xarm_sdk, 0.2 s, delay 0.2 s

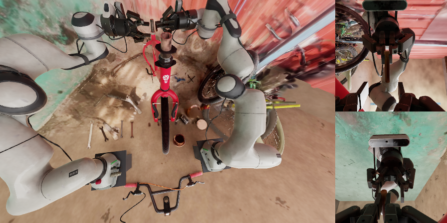R 727 -50 757, -24 97 1, -1 1 -100, 9. L 692 6 752, -17 -98 2, 1 2 100, 50. Camera 102 -11 1106, 30 -9 -95, -12 -99 6
right.set_servo_cartesian([727.4, -50.1, 756.5, -89.2, 0.4, 14.0])
right.set_gripper_position(90)
left.set_servo_cartesian([691.7, 5.5, 751.8, 89.0, 0.3, -10.1])
left.set_gripper_position(488)

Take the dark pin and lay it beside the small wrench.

right.set_servo_cartesian([725.5, -47.7, 756.9, -89.7, 0.4, 14.2])
right.set_gripper_position(1)
left.set_servo_cartesian([689.7, 5.0, 749.2, 89.8, -0.1, -10.2])
left.set_gripper_position(483)
